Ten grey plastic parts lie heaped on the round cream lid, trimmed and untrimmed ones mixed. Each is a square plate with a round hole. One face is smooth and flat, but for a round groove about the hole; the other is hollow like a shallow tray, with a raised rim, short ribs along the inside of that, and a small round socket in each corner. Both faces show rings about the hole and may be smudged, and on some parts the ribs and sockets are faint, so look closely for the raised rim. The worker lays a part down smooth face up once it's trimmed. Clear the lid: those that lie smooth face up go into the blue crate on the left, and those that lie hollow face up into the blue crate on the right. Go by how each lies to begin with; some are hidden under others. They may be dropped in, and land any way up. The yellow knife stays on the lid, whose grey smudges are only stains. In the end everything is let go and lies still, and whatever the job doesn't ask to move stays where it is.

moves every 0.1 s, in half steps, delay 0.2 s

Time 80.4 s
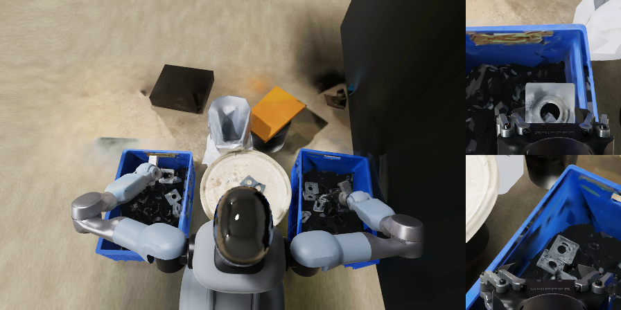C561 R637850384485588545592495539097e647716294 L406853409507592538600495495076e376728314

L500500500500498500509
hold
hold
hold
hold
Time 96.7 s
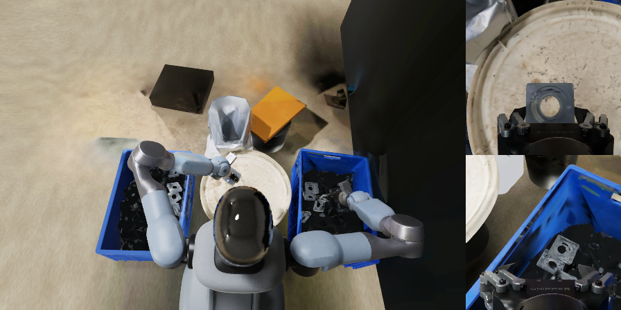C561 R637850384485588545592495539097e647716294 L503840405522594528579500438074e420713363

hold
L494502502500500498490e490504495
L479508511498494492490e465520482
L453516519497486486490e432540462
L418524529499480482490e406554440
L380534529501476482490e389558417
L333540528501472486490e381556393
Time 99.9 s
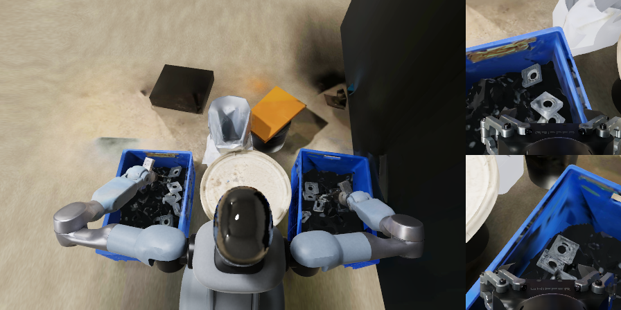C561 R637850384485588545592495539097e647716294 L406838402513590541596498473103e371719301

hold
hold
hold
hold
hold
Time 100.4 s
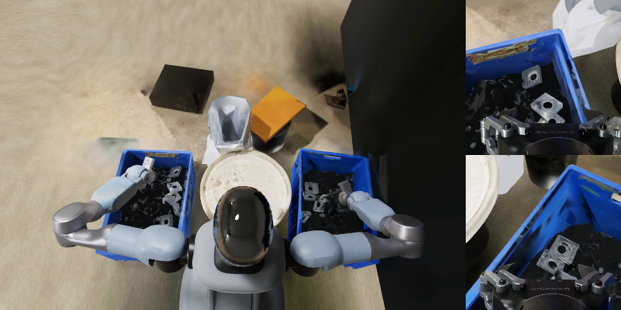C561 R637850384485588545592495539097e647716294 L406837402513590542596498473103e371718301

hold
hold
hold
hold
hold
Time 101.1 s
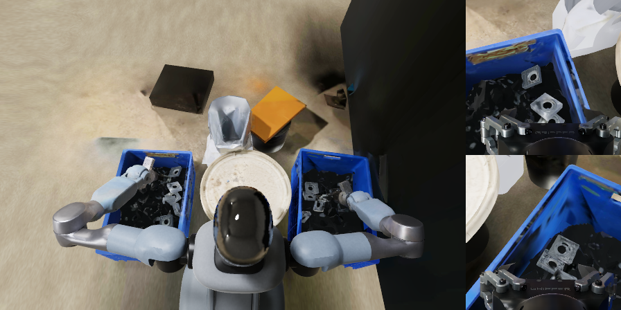C561 R637850384485588545592495539097e647716294 L406837402513590542596498473103e371718301

done
